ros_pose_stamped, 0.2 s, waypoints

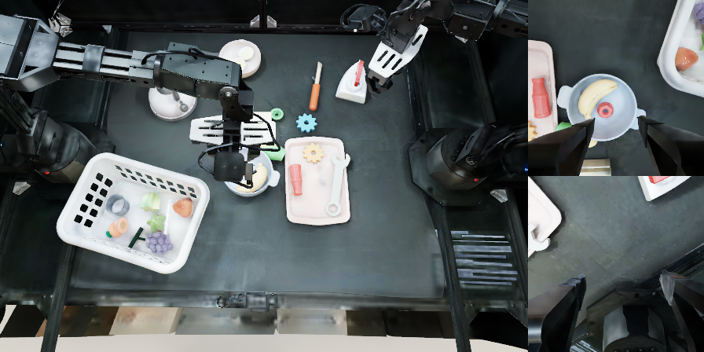R 131 -267 167, -1 0 -100, 77 -64 -1, 62. L -43 48 150, -15 4 -99, -2 100 5, 43. Camera -318 -13 784, 35 0 -94, 2 -100 0
right_pose: {position: {x: 0.1314, y: -0.2667, z: 0.1667}, orientation: {x: -0.904, y: -0.427, z: 0.005, w: 0.001}}
right_gripper: {position: 0.0617}
left_pose: {position: {x: -0.0434, y: 0.0480, z: 0.1499}, orientation: {x: 0.011, y: -0.997, z: -0.023, w: 0.075}}
left_gripper: {position: 0.0427}

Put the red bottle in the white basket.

right_pose: {position: {x: 0.1315, y: -0.2666, z: 0.1669}, orientation: {x: -0.904, y: -0.427, z: 0.005, w: 0.001}}
right_gripper: {position: 0.0630}
left_pose: {position: {x: -0.0324, y: 0.0092, z: 0.1543}, orientation: {x: 0.014, y: -0.996, z: -0.014, w: 0.085}}
left_gripper: {position: 0.0425}
